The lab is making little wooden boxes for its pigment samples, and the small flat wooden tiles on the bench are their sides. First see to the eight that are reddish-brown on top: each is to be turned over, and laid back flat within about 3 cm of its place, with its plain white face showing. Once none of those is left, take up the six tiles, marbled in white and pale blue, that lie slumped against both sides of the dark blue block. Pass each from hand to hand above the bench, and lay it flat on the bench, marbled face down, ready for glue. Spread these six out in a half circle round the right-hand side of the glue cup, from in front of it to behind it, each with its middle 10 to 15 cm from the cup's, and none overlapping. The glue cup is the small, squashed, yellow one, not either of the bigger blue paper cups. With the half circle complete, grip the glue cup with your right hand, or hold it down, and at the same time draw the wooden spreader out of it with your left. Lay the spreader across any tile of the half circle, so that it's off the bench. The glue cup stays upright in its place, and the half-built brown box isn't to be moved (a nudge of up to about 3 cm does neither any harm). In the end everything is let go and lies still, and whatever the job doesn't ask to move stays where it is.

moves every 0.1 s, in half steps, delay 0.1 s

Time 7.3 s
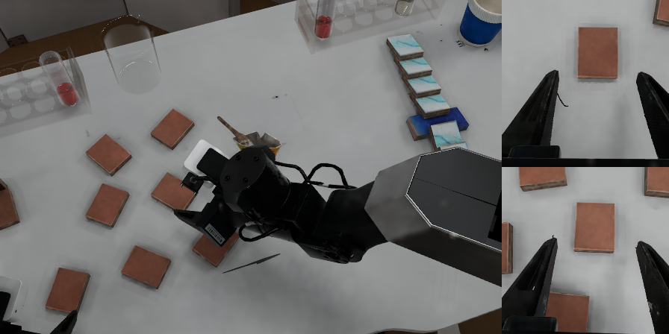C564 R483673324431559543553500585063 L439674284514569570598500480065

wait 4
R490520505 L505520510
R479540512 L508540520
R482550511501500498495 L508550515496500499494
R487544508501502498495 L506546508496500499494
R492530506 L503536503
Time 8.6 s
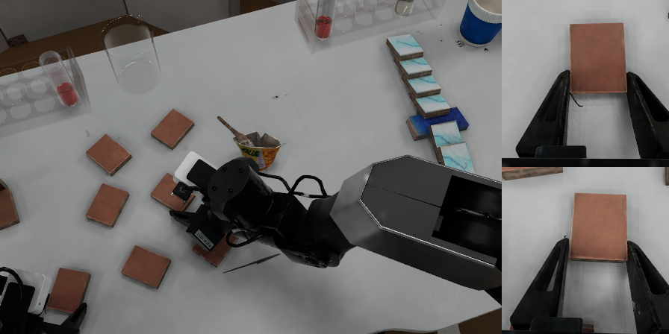C564 R478684326431558543553500585043 L441685288516569570598500478044

R501500503500500500460 L498498499500498500460
R501500503500500500460 L498500499500498500460
R501500503501500498460 L498500499500498500460
R498484508508496494490 L500490500498500493490
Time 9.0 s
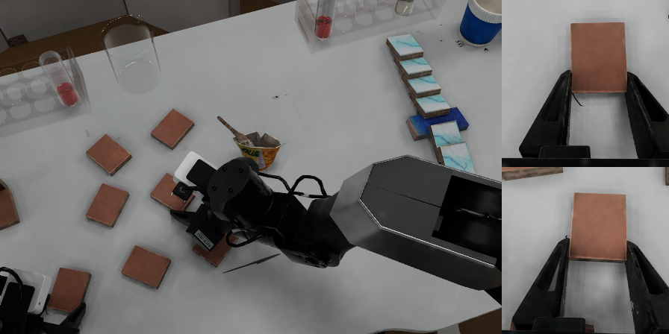C564 R478684326431558543553500585042 L441685289516569570598500478042

R493466510514494490490 L502480501494502487490
R482450524519490485490 L506472506488504477490
R470436534523488486490 L506466514488506471490
R476450528516494495490 L499472516495502482490
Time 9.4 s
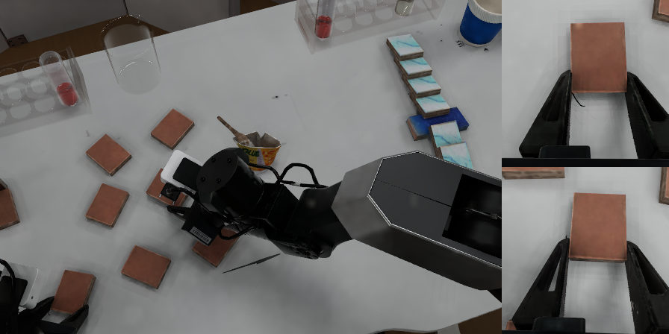C564 R476680327434561543546487588042 L443682288527572564596486476042

R478458529514494494490 L502472520493502483490
R478466535519490485490 L517468518485506474490
R482472530536478472490 L515466524487506475490
R493486517545472464490 L510472522490504480490
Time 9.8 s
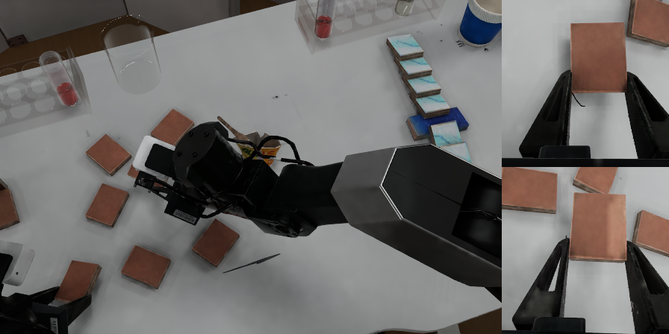C564 R471672332436561546535469589042 L446677290540572556591468475042

R501498504538474466490 L508482515490504484490
R499500502529480476490 L504486514494502487490
R498496499529478474490 L505488512492502487490
R499496497534474467490 L505490510490502486490
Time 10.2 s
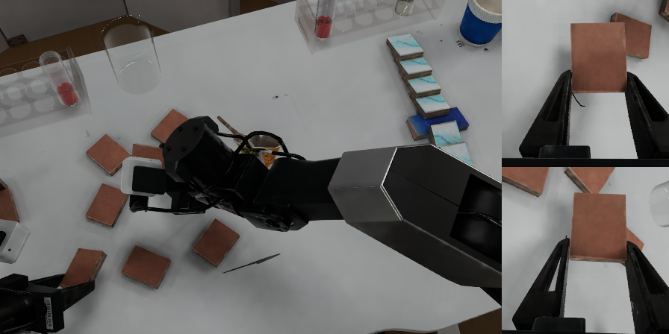C564 R472672335441562552509441581042 L448674293550571550587457475042

R498496499534474467490 L507490511490504486490
R496496499534474467490 L507490511488504486490
R498498499546462450490 L504494508462474467490
R499498497557450432490 L501496504439446449490
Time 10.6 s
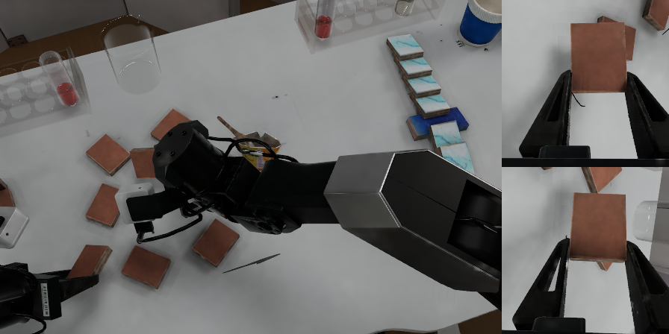C564 R472672335448563557468423555042 L450672294559570541579440489042

R497498497557446426490 L497500501427440447490
R497498497554446423490 L495500503424440448490
R496496499550444422490 L496498505421440452490
R496496499548444421490 L497500503420442453490
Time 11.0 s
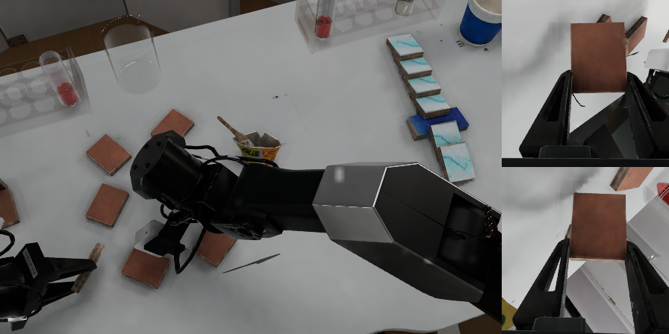C564 R472672335458565564420441507042 L450672294567567533547428550042

R496496501545446420490 L497500503417444457490
R496498499543446417490 L497500501414444460490
R494498498524468453490 L497498503413446464490
R495498496506492489490 L497498503410448465490
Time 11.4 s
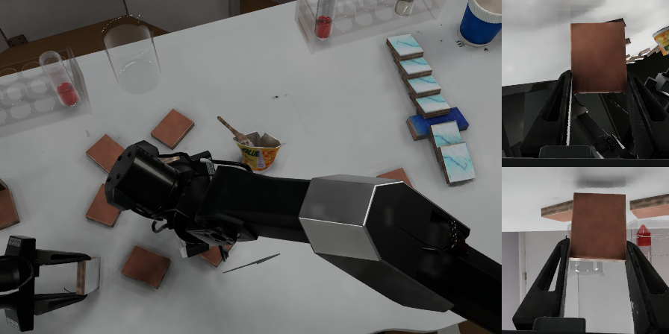C564 R472672335470565570408500460042 L450671294576562521492477597042

R498494499 L496500505448470479490
R500494500 L496502505487492494490
R500496500
hold
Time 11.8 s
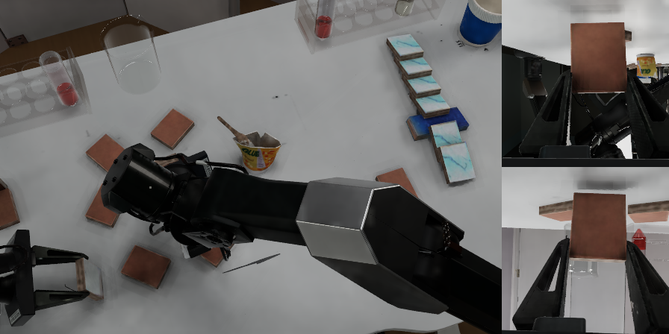C564 R472672335470565570408500460042 L450672294579559517479501598042

hold
L497496501
hold
hold
hold
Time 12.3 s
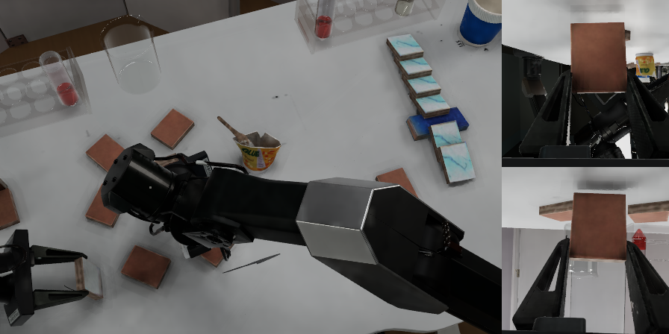C564 R472672335470564570408500460042 L450672294579559517478501598042

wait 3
R501512498500500500508 L498512499500500500508
R501524496 L496524499
R507526483496500499500 L482526496501500503500
R512520475494500498500 L471524491499500504500
R514520469489500494500 L465518491497500510500
